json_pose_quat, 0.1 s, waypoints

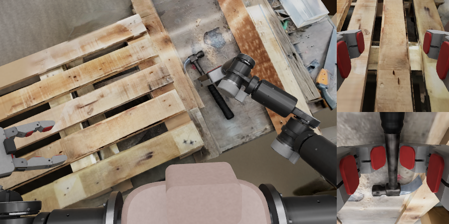R 565 -129 10, 30 15 -94, -42 91 2, 15. L 268 412 233, 28 -71 -64, -94 -35 -2, 106. Camera 34 49 1213, 31 -1 -95, -5 -100 -1
{"right": {"position": [0.565, -0.129, 0.010], "rotation": [0.163, -0.210, 0.963, 0.044], "gripper": 0.015}, "left": {"position": [0.268, 0.412, 0.233], "rotation": [0.233, 0.742, -0.520, 0.353], "gripper": 0.106}}

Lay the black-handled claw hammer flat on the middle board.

{"right": {"position": [0.564, -0.129, 0.015], "rotation": [0.161, -0.214, 0.963, 0.044]}, "left": {"position": [0.268, 0.412, 0.234], "rotation": [0.237, 0.741, -0.520, 0.352]}}
